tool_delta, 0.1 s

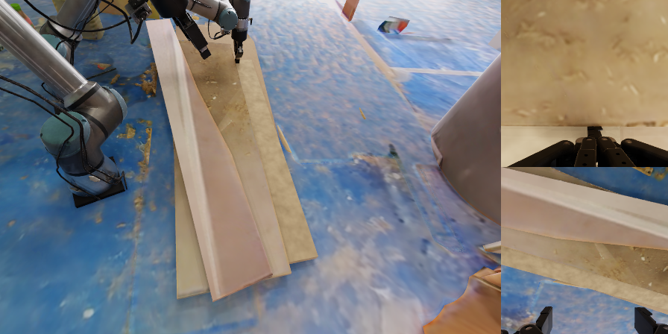R -93 339 647, 40 88 26, -51 -2 86, 88. L 11 701 1250, 0 100 0, -21 0 98, 0. Camera 755, 9 78 62, 99 -11 0

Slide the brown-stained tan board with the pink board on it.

L515500499500500500499
